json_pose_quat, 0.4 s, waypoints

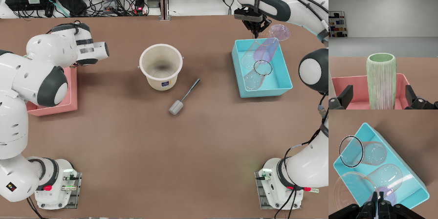R 627 -438 243, -27 -27 -92, 58 72 -38, 3. L 548 626 156, -5 98 -21, 100 5 0, 86. Camera -62 -14 1057, 35 2 -94, 0 -100 -2
{"right": {"position": [0.627, -0.438, 0.243], "rotation": [0.083, -0.330, -0.924, 0.177], "gripper": 0.003}, "left": {"position": [0.548, 0.626, 0.156], "rotation": [0.458, -0.536, -0.562, -0.433], "gripper": 0.086}}

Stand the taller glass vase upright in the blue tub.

{"right": {"position": [0.630, -0.435, 0.217], "rotation": [0.089, -0.345, -0.920, 0.165], "gripper": 0.000}, "left": {"position": [0.547, 0.626, 0.156], "rotation": [0.458, -0.537, -0.561, -0.432]}}
